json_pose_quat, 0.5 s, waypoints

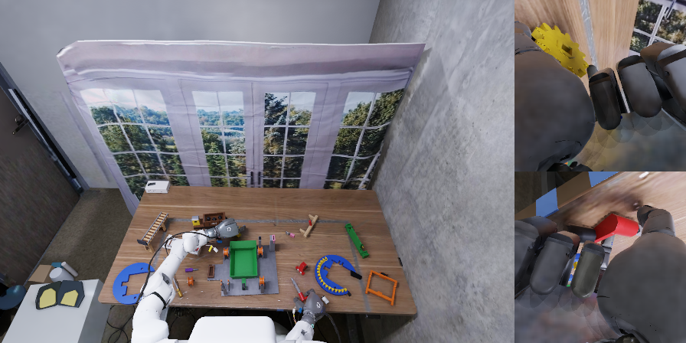R 331 -241 12, 35 23 -91, -39 92 8, 37, tips -74 -138 227, -72 -184 229, -35 -148 128, -15 -150 123, 1 -156 117. L 680 88 35, 68 -6 -73, 37 -83 42, 80, tips -67 126 221, -69 220 221, -27 155 120, -5 155 118, 13 161 109. Camera -129 -55 1312, 70 1 -71, 1 -100 -1
{"right": {"position": [0.331, -0.241, 0.012], "rotation": [0.201, -0.184, 0.959, 0.083], "gripper": 0.037, "thumb": [-0.074, -0.138, 0.227], "index": [-0.072, -0.184, 0.229], "middle": [-0.035, -0.148, 0.128], "ring": [-0.015, -0.150, 0.123], "little": [0.001, -0.156, 0.117]}, "left": {"position": [0.680, 0.088, 0.035], "rotation": [0.135, 0.893, 0.261, 0.342], "gripper": 0.080, "thumb": [-0.067, 0.126, 0.221], "index": [-0.069, 0.220, 0.221], "middle": [-0.027, 0.155, 0.120], "ring": [-0.005, 0.155, 0.118], "little": [0.013, 0.161, 0.109]}}

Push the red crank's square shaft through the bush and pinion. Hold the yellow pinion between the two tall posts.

{"right": {"position": [0.333, -0.240, 0.011], "rotation": [0.202, -0.182, 0.959, 0.085], "gripper": 0.000, "thumb": [-0.068, -0.149, 0.224], "index": [-0.068, -0.174, 0.226]}, "left": {"position": [0.681, 0.089, 0.032], "rotation": [0.131, 0.892, 0.259, 0.346], "gripper": 0.018, "thumb": [-0.063, 0.136, 0.222], "index": [-0.065, 0.210, 0.222]}}
